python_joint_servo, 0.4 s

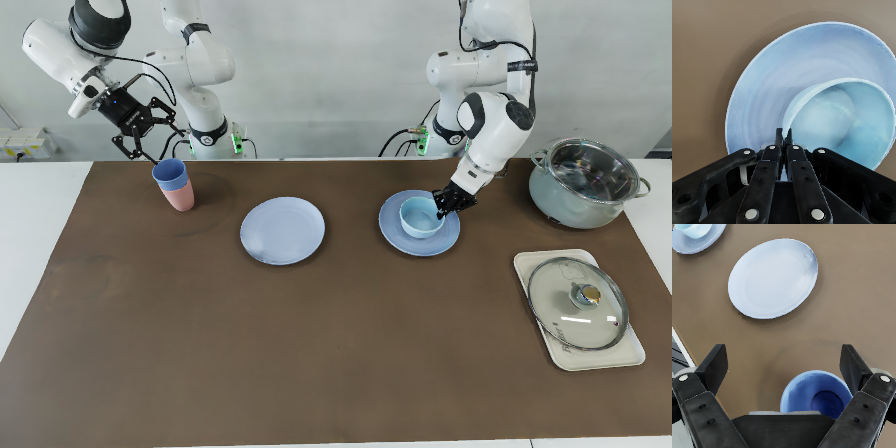R joints 9 -56 -35 -162 22 120 -64, 338 -394 229, 30 67 -68, 71 -63 -31, 87. L joints 1 -14 -17 -152 -29 140 5, 406 288 54, 1 -24 -97, 8 -97 24, 4. Camera 1043 -36 899, -58 4 -81, 3 100 2
right.servo_j([0.153, -0.973, -0.607, -2.820, 0.379, 2.089, -1.124])
right.gripper.move(0.087)
left.servo_j([0.012, -0.247, -0.295, -2.650, -0.499, 2.441, 0.092])
left.gripper.move(0.004)

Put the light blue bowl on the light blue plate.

right.servo_j([0.158, -0.981, -0.881, -2.762, 0.301, 1.962, -1.416])
left.servo_j([0.010, -0.240, -0.297, -2.653, -0.503, 2.452, 0.096])
left.gripper.move(0.000)
